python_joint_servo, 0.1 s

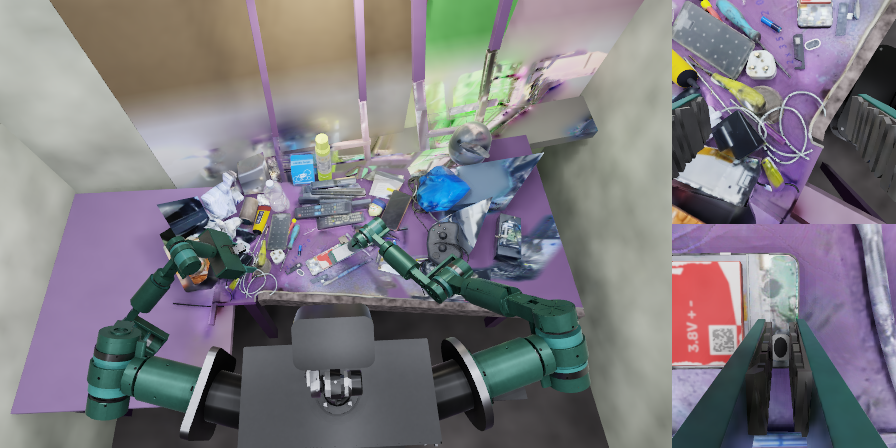R joints -54 102 72 -40 -1 58 11, 491 -40 25, 28 14 -95, 45 -90 0, 10. L joints 60 65 -62 -106 -45 90 10, 413 286 196, 22 -42 -88, -89 -45 -1, 79. Camera -119 -9 1429, 46 0 -89, -4 -100 -2
right.servo_j([-0.951, 1.773, 1.258, -0.697, -0.021, 1.021, 0.193])
right.gripper.move(0.010)
left.servo_j([1.054, 1.134, -1.091, -1.845, -0.779, 1.571, 0.179])
left.gripper.move(0.079)

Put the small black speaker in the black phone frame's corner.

right.gripper.move(0.025)
left.servo_j([1.054, 1.138, -1.088, -1.847, -0.775, 1.569, 0.177])
